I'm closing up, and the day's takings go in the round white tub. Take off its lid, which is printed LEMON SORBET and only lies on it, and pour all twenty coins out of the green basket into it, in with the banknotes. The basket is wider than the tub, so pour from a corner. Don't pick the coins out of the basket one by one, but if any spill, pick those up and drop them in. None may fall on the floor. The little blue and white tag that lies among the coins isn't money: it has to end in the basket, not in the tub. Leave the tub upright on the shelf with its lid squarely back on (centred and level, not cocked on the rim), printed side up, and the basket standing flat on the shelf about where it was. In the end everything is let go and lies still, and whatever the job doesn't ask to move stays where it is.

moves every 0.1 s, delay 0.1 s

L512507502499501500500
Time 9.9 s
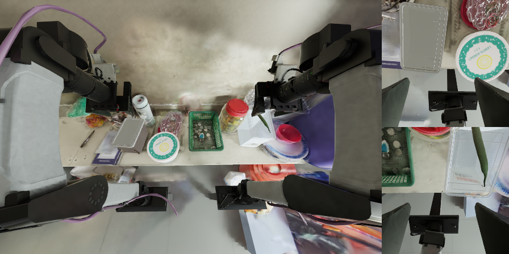C557 R569580316500590544600500499087 L430580319500589545600500499087

L524514504497502500500
L533517506497502500495
L535516507498500501495
L534516506498499501494
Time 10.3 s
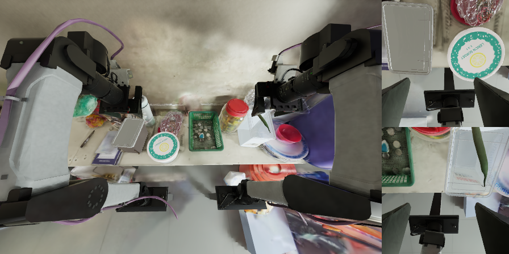C557 R569580316500590544600500499087 L439585320503591541600500493084

L533517506498498501500
L532518507498498501495
L532520508498498501500
L533521509497498501500
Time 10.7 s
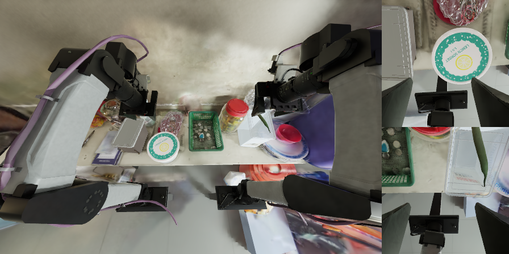C557 R569580316500590544600500499087 L451591321504593538599500490078

L533521509497498501500
L534521509497499501495
L534521509497499501495
L535521509497499501494
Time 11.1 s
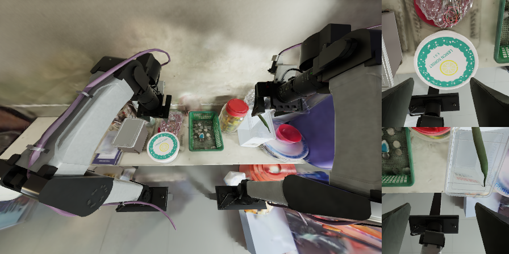C557 R569580316500590544600500499087 L462598323504594533599501487074

L535521509497499500500
L535521509497499500495
L535520509497499500500
L537519509498500500500
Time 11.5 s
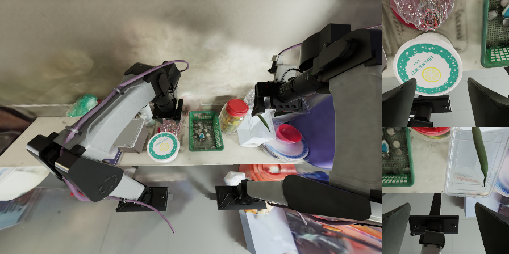C557 R569580316500590544600500499087 L474605324504596527599501485068

L538516511499500500500
L539513513500500499495
L540511516501500499495
L540512516501500499494
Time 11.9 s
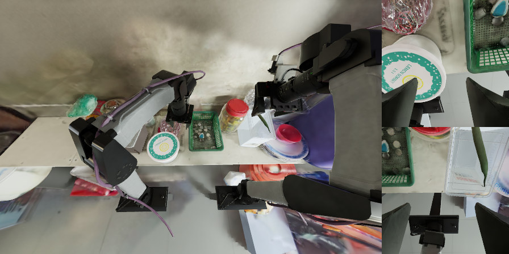C557 R569580316500590544600500499087 L485614325502598520598502482064

L541512515501500498500
L541513514501500498495
L542513514501501498500
L531506511502500497500
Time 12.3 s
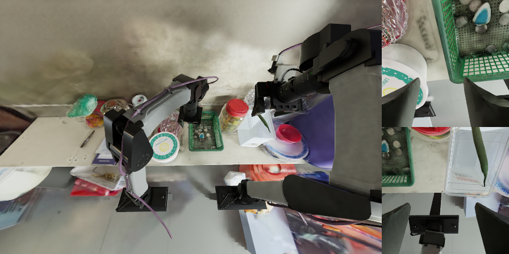C557 R569580316500590544600500499087 L497620327501599516598502480057

L529506510501500497500
L528504511501500497500
L530506510
L522505504
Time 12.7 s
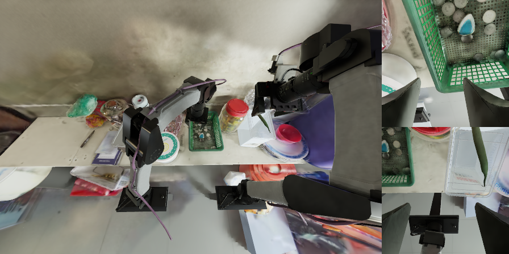C557 R569580316500590544600500499087 L505624330502599516598502478057

L519502503500500498494
L518500505500500498494
L519501506
L518503504
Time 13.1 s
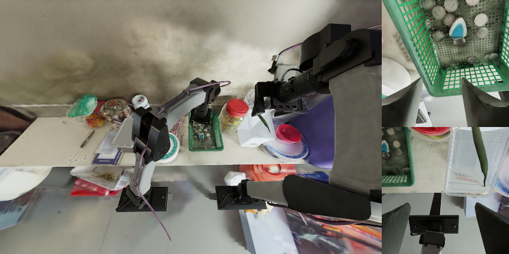C557 R569580316500590544600500499087 L509626330501599514597502478051

L517502503500500498500
L516500503
L516500504500500497500
L516501503
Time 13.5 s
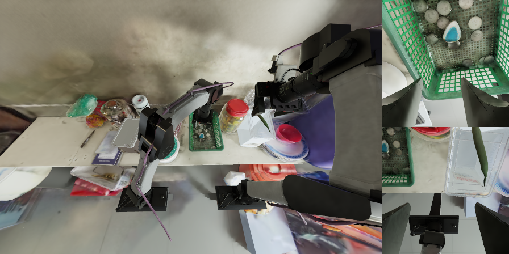C557 R569580316500590544600500499087 L512628330501599513597502477051

L513500503
L511499502
L509498502
L509497502
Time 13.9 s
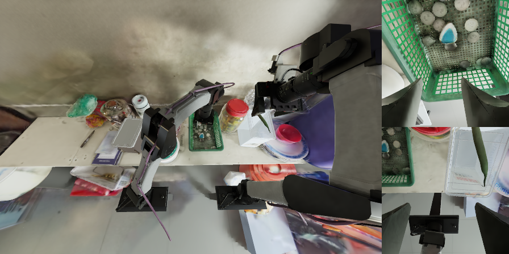C557 R569580316500590544600500499087 L513629331502599512597501477051

L508497502
L508497502
L507498501
L504500500
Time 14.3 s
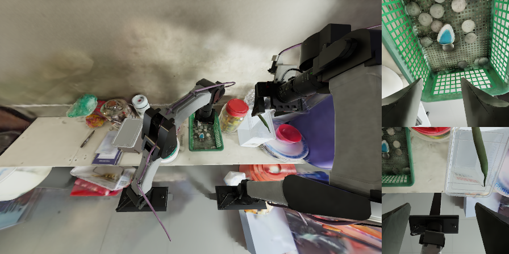C557 R569580316500590544600500499087 L514628331503599513597500477051

L502500500
hold
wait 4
L500514501
L500528502
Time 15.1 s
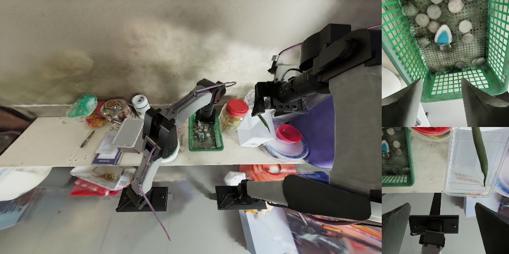C557 R569580316500590544600500499087 L516628331504599514597499477051

L498541500
L494543496497501503500
L494530496498501502500
L494529496498501502500
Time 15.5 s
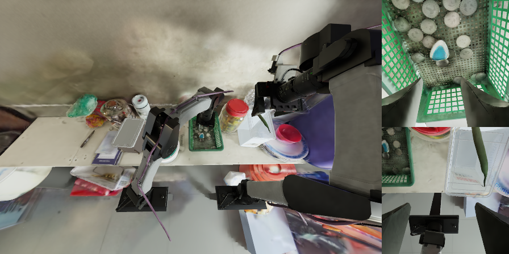C557 R569580316500590544600500499087 L517638333505599515597498477051

L494529497498501502500
L494529496497500503500
L493526495497500503500
L493524495497501503500
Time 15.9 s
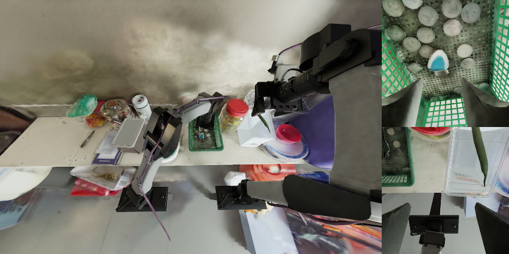C557 R569580316500590544600500499087 L517645334505599515597498477051

L493521495498501502500
L493520496
L492519495498500502500
L492517495498500503500
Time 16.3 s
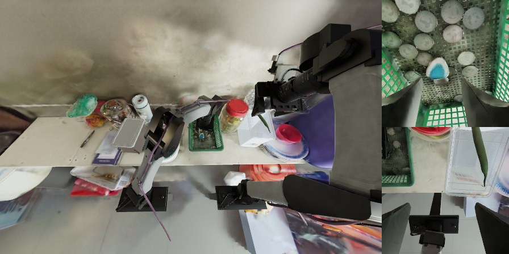C557 R569580316500590544600500499087 L518649334506599515597498477051

L492517495497501503500
L492519495498501502500
L493516495
L492513494498500503500
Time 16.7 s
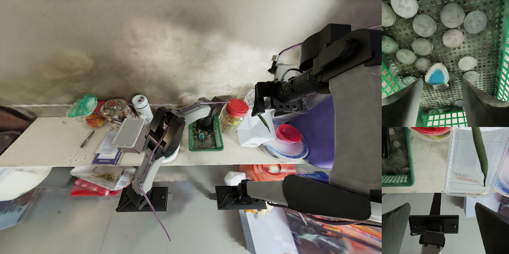C557 R569580316500590544600500499087 L518652334505599515597498477051

L493509495498500502500
L493509496498501502500
L493509496498501502500
L493509495498501502500
L494507496
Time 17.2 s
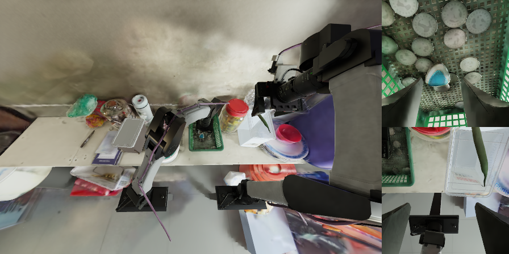C557 R569580316500590544600500499087 L517653333505599515597499477051

L495505498
L498502500
hold
hold
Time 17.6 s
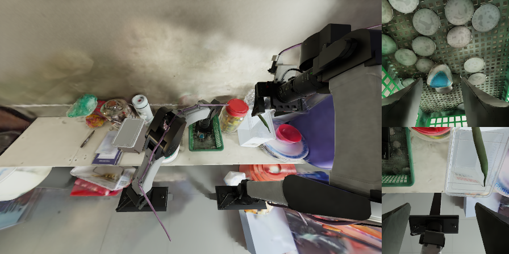C557 R569580316500590544600500499087 L516654332504599513597500477051

hold
L500501500500500500494
L500502500500500500494
L500502500500500500472
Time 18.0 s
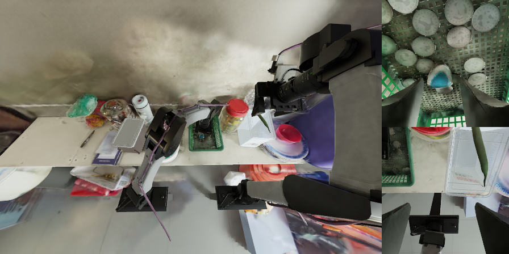C557 R569580316500590544600500499087 L516654332504599513597500476047

L500501500500500500475
L499501500500500501487
L499501500500499501488
L499501500500499500488
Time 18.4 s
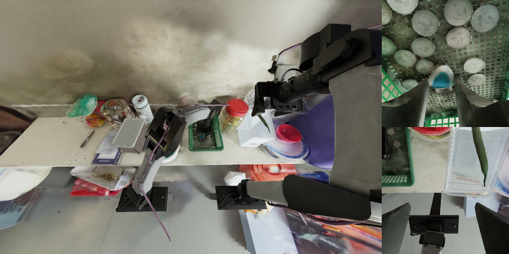C557 R569580316500590544600500499087 L516655332504599514597499476034

L499501500500499500488
L499492500
L500483499
L500460500
L503436504
L510442512506500495490
L512460514507500494490
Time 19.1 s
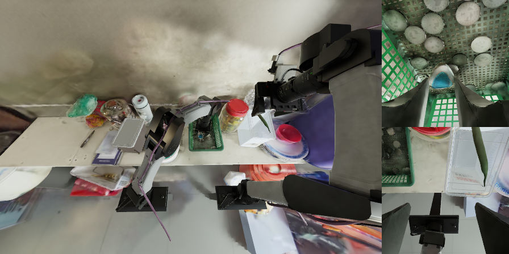C557 R569580316500590544600500499087 L514647330499600508597503476034

L506475507505500496490
L505478506505499496490
L505480506504499496490
L504480506504499497490
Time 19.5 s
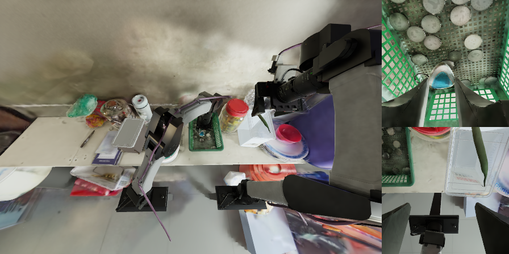C557 R569580316500590544600500499087 L515644331500600510597502476034

L505480506504500497490
L504484504504500497490
L501488502503500498490
L500492501
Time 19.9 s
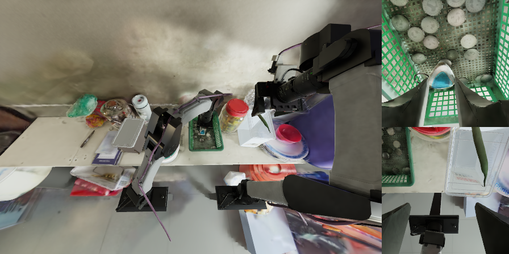C557 R569580316500590544600500499087 L516640332503599512597500476034

L500497501
hold
L499503500
L499503500
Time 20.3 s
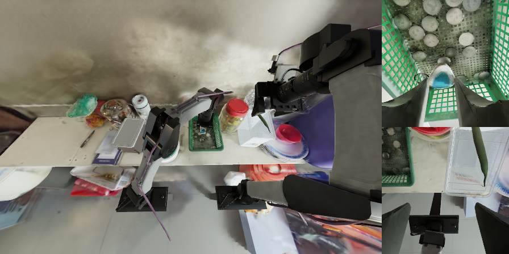C557 R569580316500590544600500499087 L516638332504599514597500476034

L499503500
L499503500
L499503500
L500503500
L500503500
L500503500
R494504499503496498500 L488493498
R487508498506492496500 L477483496499502500490
R482508496509489494500 L467474494499504500490
R487501494508492495500 L473475496500504499490
R487503493510491493500 L471476493499505500490
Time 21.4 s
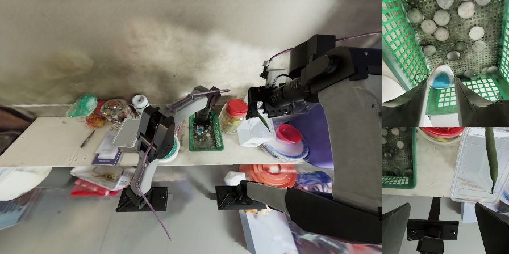C557 R564584316498587548600499506087 L510634332504599514597500476034

R484508496512488491500 L468480489498506500490
R486508494509489492500 L471486489497505501490
R485508494511488491500 L468485491497505500490
R481510496513487490500 L466486489497506500490
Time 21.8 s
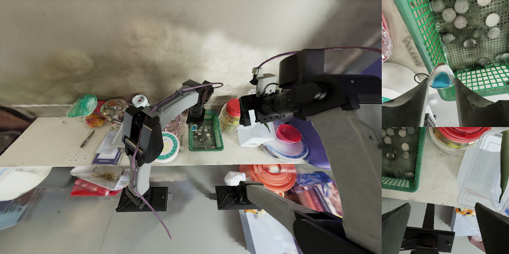C557 R558587315496581558598492518087 L502627331504599516596500473034

R476514493514484488500 L459489487497507500490
R477514492515484488500 L457489488497507500490
R479514493515485487500 L458490488498508499490
R480515494515486487500 L459491488498508499490
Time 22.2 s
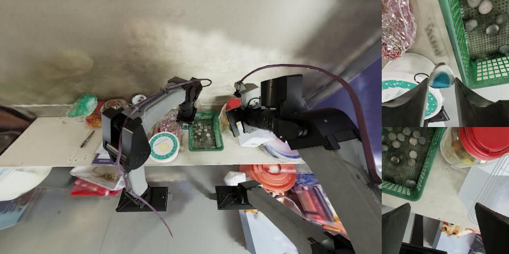C557 R547593313490572569591479535087 L489623329503599515595501469034

R480514495516486487500 L460492488498509499490
R481514495516486486500 L461492489498509499490
R481514495516486486500 L461493489497509499490
R482514495516487486500 L461494488497509499490
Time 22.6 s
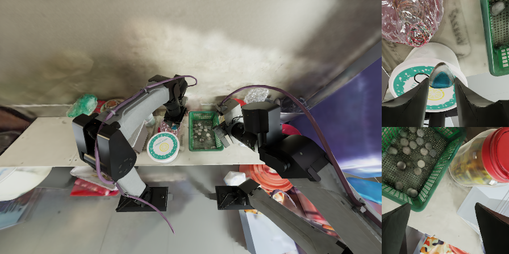C557 R537599311481560578579463548087 L475619328504599516594502465034

R482514495517487486500 L460494486497509498490
R482513495517487487500 L461494486497510498490
R482513495517487487500 L461493486497510498490
R481513494518487487500 L462494486496510498490
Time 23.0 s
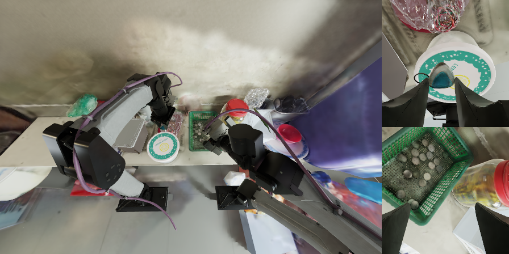C557 R527604309470548583565447554087 L461616326505599516592502461034

R480515493518487486493 L462495486496510498490
R481515493517487486493 L463496487497510498490
R481514493517487486488 L464495487497510498490
R480513492518486486492 L464495486497511498490
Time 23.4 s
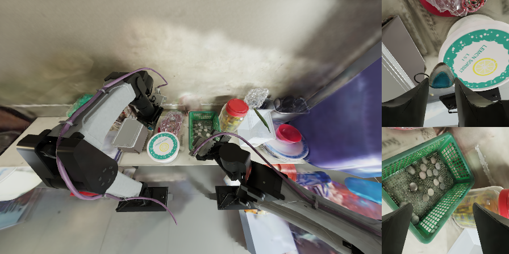C557 R517610306458536583548431554079 L447613324505599514590502456034

R479514491518486486488 L465494487498511497490
R479516490518486485492 L465493489499511497490
R478518489518485484487 L465496490499511497490
R478519489518485484491 L465498492500511497490
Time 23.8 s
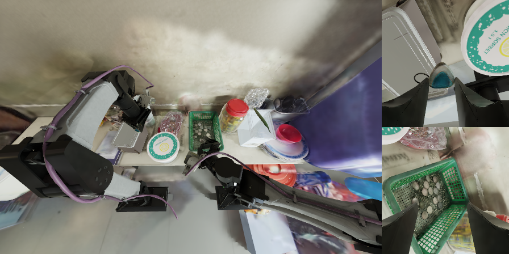C557 R507614302445525580532418547064 L433611321505599511587501451034

R477519488517485484488 L465503493500511497490
R476520487517484483492 L466507493500511497490
R475520486517484484488 L480514495500509497490
R475519486516483485492 L494521497499507496490
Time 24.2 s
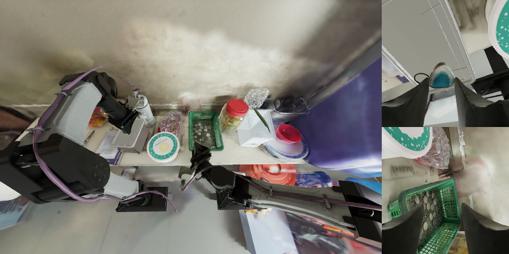C557 R498620298435518574516408536048 L419612319505599512584502446034

R476519486515484485489 L504521498499506495490
R478517487514485487493 L505516497499503495490
R481513489512487489500 L505511497499502496490
R485512490509489490492 L504508497499501496490
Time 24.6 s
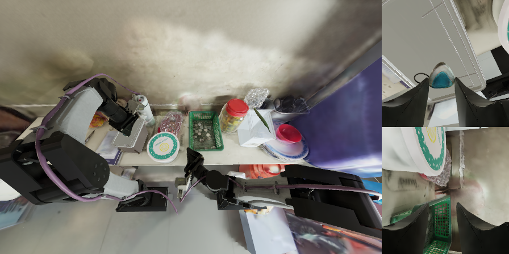C557 R490626295427516566500403523036 L418617319506599511582501443034

R487508491508490493492 L504506498500501496490
R488505491507492495495 L504506498500501496490
R490506492506493495500 L504506497499501496490
R491504493505493496500 L504505497499501496490
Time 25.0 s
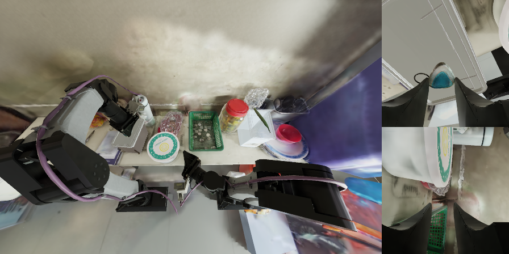C557 R487629293422517561491402516029 L418618319507599511582501442034

R491503494505494497500 L504505497500501496490
R490503494505494497500 L504505497500501496490
R492503495504495497500 L505505497499501496490
R494500496503497499500 L504502498500501497515
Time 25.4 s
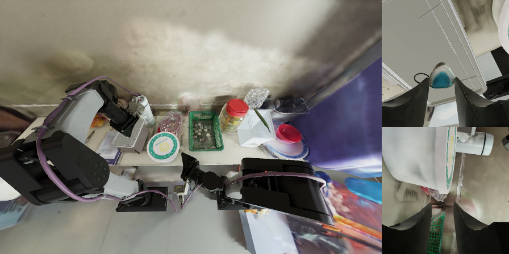C557 R485631292420518557486402512029 L418618318508599511582500442034

R495496497502498501500 L503501499500500498515
R496497498 L502501499500500499511
R496497499
R496497499
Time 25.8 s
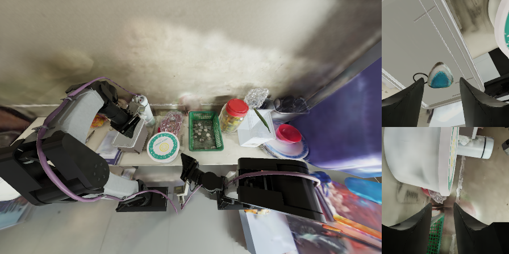C557 R484631291419518556485402511029 L419619318510599511581498442047

R496497499
R497497499
R497497500
R498497501
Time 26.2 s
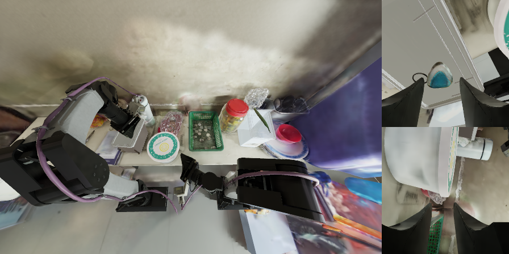C557 R484631291419518556485402510029 L419619318510599511581498442047

R498498501
R498498501
R499498501
hold
hold
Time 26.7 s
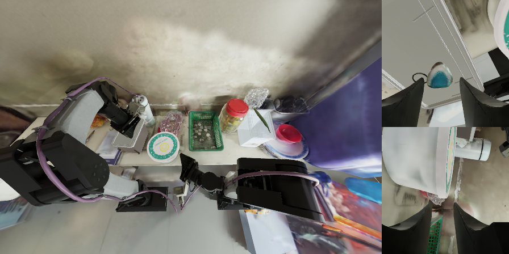C557 R483631291418517555486401509029 L419619318510599511581498442047

hold
R490501503 L500488500
R479501507 L500475500
R477503509 L503462503504493500500
R482504509 L506456510511486500500
R491504507 L511455508513480498506
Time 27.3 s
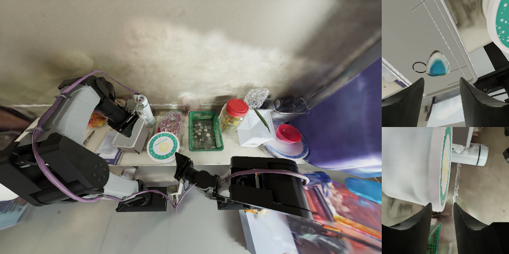C557 R476630292418515555488401509029 L420613317510599511583498444047

R496504506 L515453506513477496506
R499500505 L517453506513476496506
R500497504 L519454506513476495500
R501491503 L519455506513476495500
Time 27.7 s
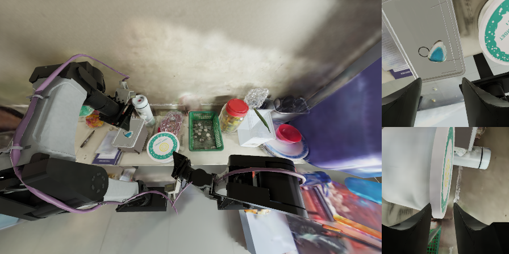C557 R474631293418518554485402510029 L422599318507596526593503463054

R501484503 L518454505513475495500
R500484504 L518454504512475495505
R500485504 L516454503512474495505
R498488505 L510468503508481497500
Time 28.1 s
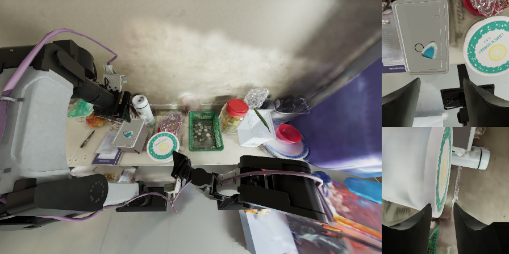C557 R474628294418519554484402510029 L428586319504592540599502485058

R496489506 L505482502505487498500
R495493507 L502492501502493499500
R495494507 L501495501501496500500
R497496506 L500495501
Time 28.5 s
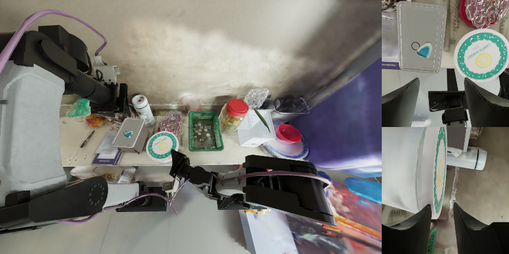C557 R473626295418517554486401510029 L430581319502589545600499497060

R499499505 L500495501
R500501504500501499472 L500495502
R500501503500501499472 L500496501
R501501503500501499489
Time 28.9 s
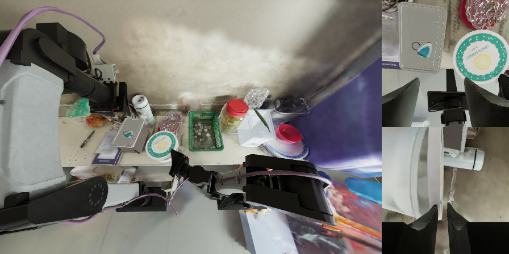C557 R472625295418516554487401509007 L430580319501589546600499499060

R501501503
R501500503
R500500502 L500502501
R500492501 L500502501
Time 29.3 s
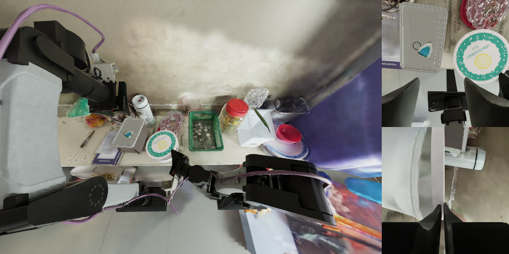C557 R472625296418517555486401510002 L430579319501589546600500499060

R500484501 L500502501
R506479498501500502499 L500502501
R509478495502500504499 L500502501
R510483494502500504499
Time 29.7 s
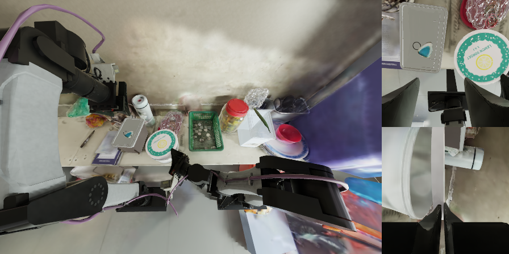C557 R472622296418518555485402509002 L430580319501589546600500499060

R511491493
R512498493
R512500493
R512500492500500500499
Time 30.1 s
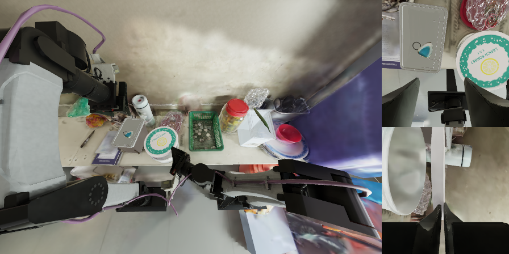C557 R474616295418514555489401508002 L430580319501589546600500499060

R512500492
R512502493
R510504495
R508506496
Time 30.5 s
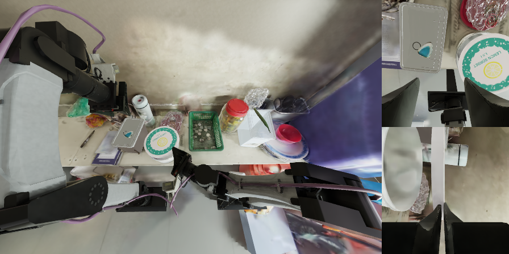C557 R475614294417512555490401507002 L430580319501589546600500499060

R507508496
R507509496
R507509496
R507509496
R506506497
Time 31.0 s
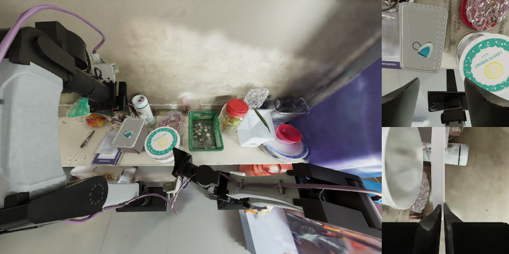C557 R476615293417513555489401508002 L430580319501589546600500499060

R504502499
R502501499
hold
hold
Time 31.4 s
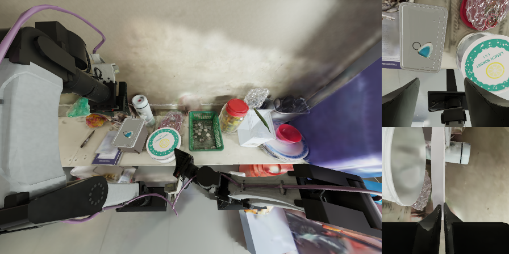C557 R477615293418514555489401508002 L430580319501589546600500499060

hold
hold
R504491512500503500499
R508482523501506500499
R509470532501508503499
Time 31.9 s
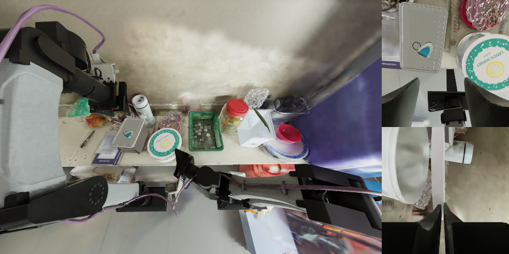C557 R479617294419517557486401509002 L430580319501589546600500499060

R501466525502506505499
R502463524503505506499
R507463526503505504499
R512458530503507504499
